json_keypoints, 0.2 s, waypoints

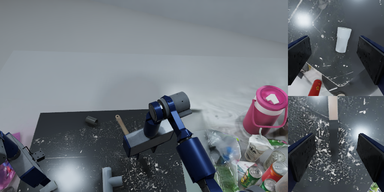R 468 15 84, 15 11 -98, 48 -88 -2, 56. L 361 356 95, 9 -7 -99, -67 -74 -1, 62. Camera 38 -15 882, 66 4 -75, 6 -100 -1
{"right": {"points": [449.5, 1.8, 202.1, 449.3, 48.0, 85.0, 485.9, -18.2, 83.3]}, "left": {"points": [350.0, 363.4, 214.4, 333.4, 325.3, 94.6, 388.5, 385.8, 95.7]}}

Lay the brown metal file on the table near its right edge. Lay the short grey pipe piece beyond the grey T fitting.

{"right": {"points": [453.5, 20.8, 186.8, 453.5, 62.3, 69.0, 490.2, 3.4, 68.7]}, "left": {"points": [341.9, 355.0, 192.4, 315.2, 329.2, 72.3, 372.3, 378.0, 72.6]}}
